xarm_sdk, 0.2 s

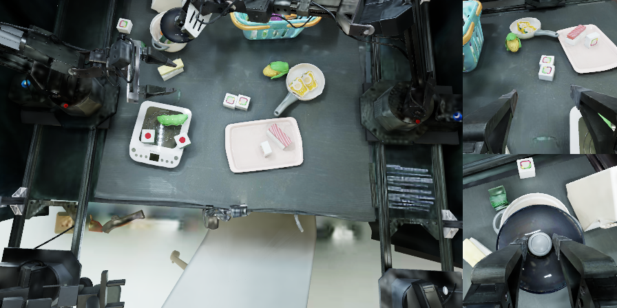R 216 180 111, 24 73 -65, 95 -31 -1, 27. L 18 176 144, 6 -95 -32, -100 -5 -6, 60. Camera -310 8 794, 20 1 -98, 5 -100 0
right.set_servo_cartesian([216.0, 180.4, 111.0, -179.4, -49.8, 71.2])
right.set_gripper_position(374)
left.set_servo_cartesian([17.9, 175.8, 144.4, -170.1, -71.3, -96.7])
left.set_gripper_position(850)

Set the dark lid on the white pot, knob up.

right.set_servo_cartesian([217.7, 187.8, 107.9, -179.3, -48.8, 71.1])
right.set_gripper_position(0)
left.set_servo_cartesian([18.0, 175.7, 144.5, -169.9, -71.3, -96.9])
